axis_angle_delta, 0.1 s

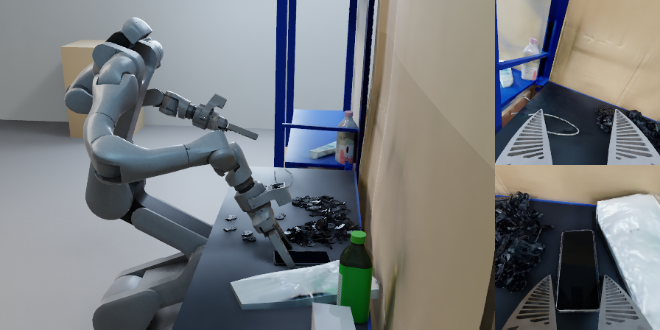R 509 -327 17, 50 4 -86, 9 -100 0, 89. L 359 251 186, 94 -2 -35, 10 -94 32, 119. Camera 536 -1769 813, -9 93 -34, 99 10 0

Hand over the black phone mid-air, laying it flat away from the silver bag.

right position: -0.1 0.0 -0.1; gripper: 5.6
